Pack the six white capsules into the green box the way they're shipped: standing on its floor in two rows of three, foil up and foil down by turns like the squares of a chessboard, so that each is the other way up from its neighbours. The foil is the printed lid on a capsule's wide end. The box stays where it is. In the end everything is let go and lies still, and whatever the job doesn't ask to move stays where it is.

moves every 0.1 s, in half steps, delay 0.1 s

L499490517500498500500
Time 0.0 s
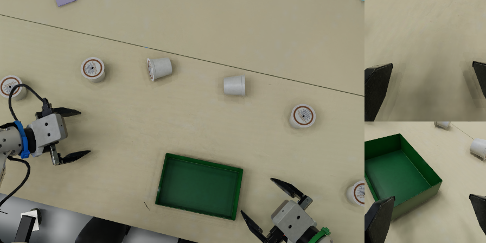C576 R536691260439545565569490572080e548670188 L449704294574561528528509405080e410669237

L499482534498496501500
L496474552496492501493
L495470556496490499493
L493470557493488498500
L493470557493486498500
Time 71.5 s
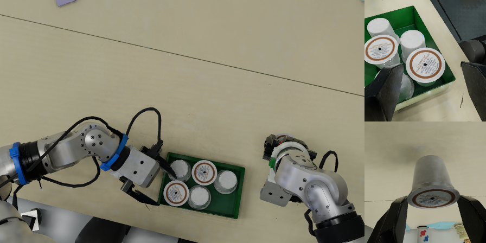C576 R549689283515588545404502528051e560641224 L492692262571553455447499415057e419661263

R430478454504474505490 L478492505
R431478451504474505490 L478492505
R434480452504474505490 L479492507499500496518
R438482453504474505490 L479492507499500496518
R444484457504474505490 L482494508499500498510
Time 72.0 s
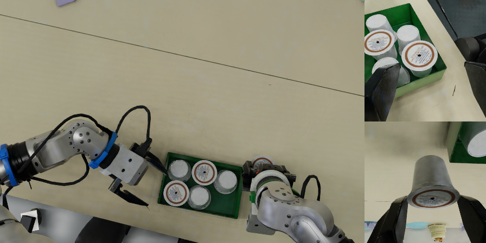C576 R538686273507588548401501511051e562639218 L488691263571552454446500416069e417659262

R450484462501476504490 L482494508
R453486467501476504490e501498485 L484494508
R458488468501476504490 L483496506
R465490471501474504490 L485496507
R469488477503474503490 L487496506
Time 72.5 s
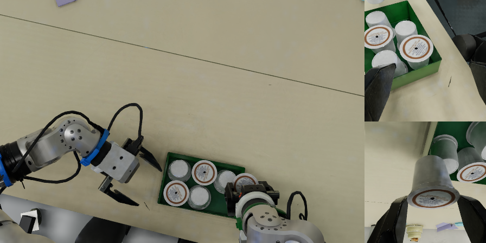C576 R529685265497588548400500494051e562637214 L485691264571553453445500416074e415657260

R472492480501474502490 L487496506
R477494480503476501490 L487496506
R478496484503474501490 L487496506
R480496485503476501490 L489496506
R487498492502484499490 L493496504
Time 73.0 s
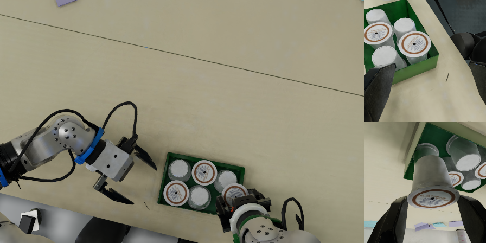C576 R524683261487587547403499476051e561635211 L482691264571552453445500416074e414656260

R491500492502484499490 L493496504
R489502491500480500490 L491496505
R489504491500476500490 L489496506
R489506493501476502490 L491496505
R493506498503480501490 L491498505
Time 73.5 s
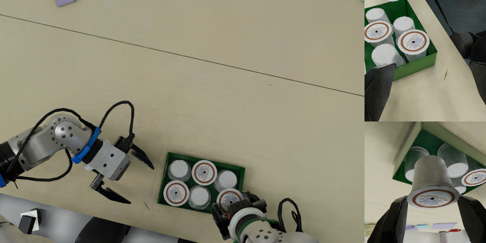C576 R522684258481588544408499462051e561635211 L481690264571552453445500416074e413656259

R498506501502484499490 L491498505
R499502503502490499490e502514499 L493498504
Re502512499 L495496504
R499496504 L497496503
R500492506 L497498503
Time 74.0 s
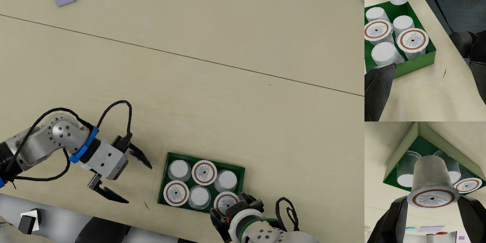C576 R521686257476588542412498453051e562637211 L480690265571552453445500416074e412655259

R501496504
R499496503
hold
hold
hold
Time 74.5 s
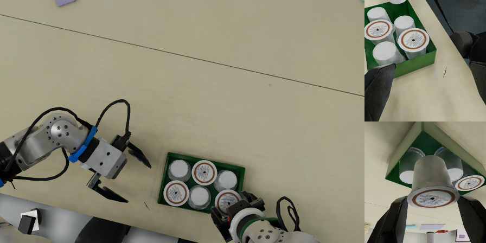C576 R521685258476587543412499453051e562637210 L480690265572552454446500416074e412655258

hold
R501512502501502502490
R501522502499502504490
R501538504
R499546504499498504490
R501548504
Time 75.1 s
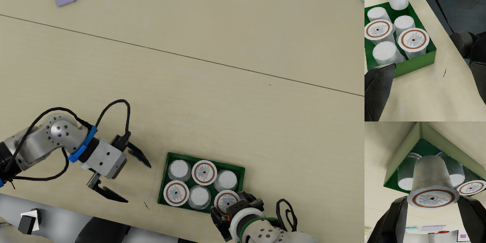C576 R521690258475587542411496454051e562639210 L480690265572552454446500416074e412655258

R504546505
R501538504
R501530502
R500520500
R499516498
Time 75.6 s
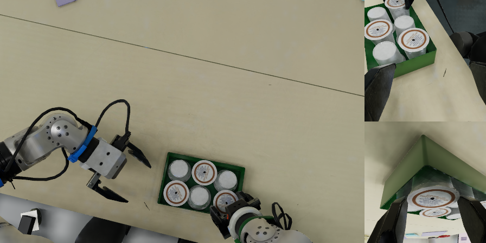C576 R522699259474587543411496454051e562644211 L480690265572552454446500416074e412655258

R497510499
R497506497
R497502497500498500514
R497502497500500500506
R497502497
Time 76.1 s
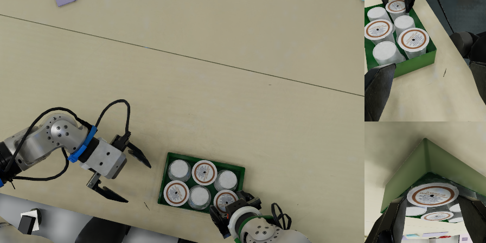C576 R521699259473586543411495454059e562645211 L480690265572552454446500416074e412655258

R499504496
R496502495
R496502495
R499502496
hold
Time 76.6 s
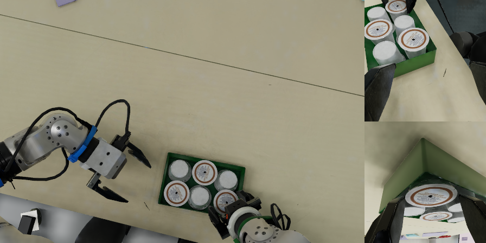C576 R521700259474586543411496454057e562645211 L480690265572552454446500416074e412655258

hold
R502482499
R504462499
R520452508497504505500
R535452516496510512500
R550466524493516517500
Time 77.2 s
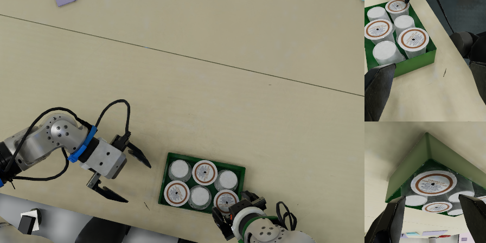C576 R525694259474587541411494455057e562640210 L480690265572552454446500416074e412655258

R558476529493520517500
R556484530494520519500
R561484531494522515500
R556484528496522514519
R551486527496522514519
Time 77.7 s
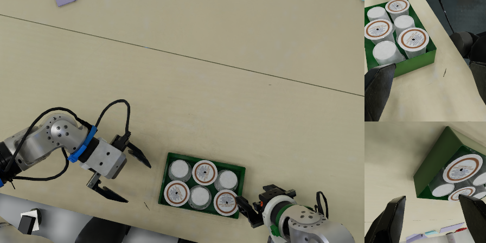C576 R536691263468587537407479470065e562637208 L480690265572552454446500416074e412655258

R542488524497520516510
R539488523495520516500
R536488520494522515500
R533490518494522515500
R528490514492522515500
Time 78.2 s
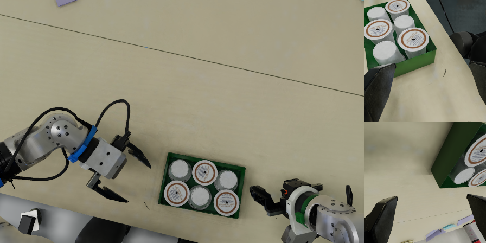C576 R544691266465586537406468485075e562639210 L480690265572552454446500416074e412655258

R521488514494522519500
R513488513498516513500
R512490511498516513500
R511488513497516516500
R513488515495520516500
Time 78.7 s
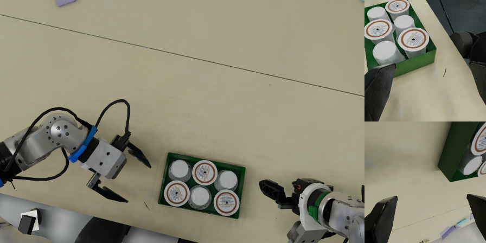C576 R547691266461585536409459498075e562640212 L480690265572552454446500416074e412655258

R513488515496522518500
R513488513497518516500
R511488513498516513500
R506486511501510508500
R503488509504506505500
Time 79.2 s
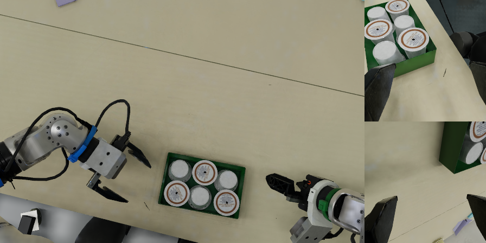C576 R549691267457583536414451511075e562641214 L480690265572552454446500416074e412655258

R501488510505502503500
R501488510505502503500
R503490509
R503492508
R500494506
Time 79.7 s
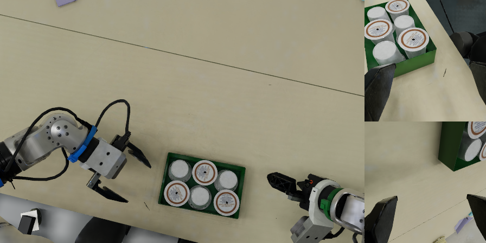C576 R549690268456582536415449512075e562641214 L480690265572552454446500416074e412655258

R500494506
R499496504
hold
hold
hold
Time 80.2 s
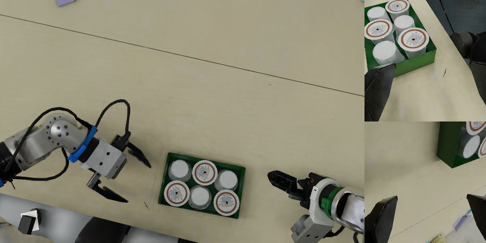C576 R550689268456582537415449512075e562641214 L480690265572552454446500416074e412655258

hold
hold
hold
hold
hold
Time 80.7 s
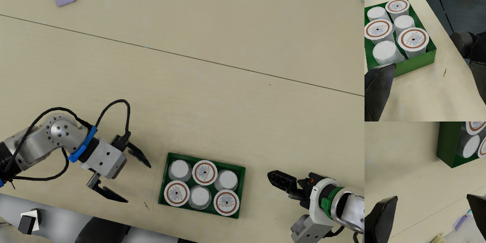C576 R549689268456582537415449512075e562641214 L480690265572552454446500416074e412655258

hold
hold
hold
hold
hold
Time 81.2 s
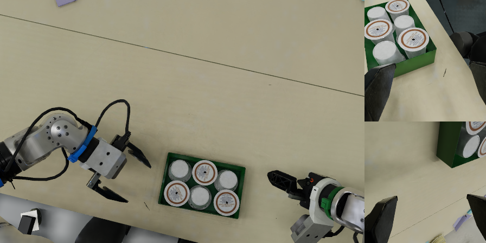C576 R549689269456582537415449512075e562641214 L480690265572552454446500416074e412655258

done
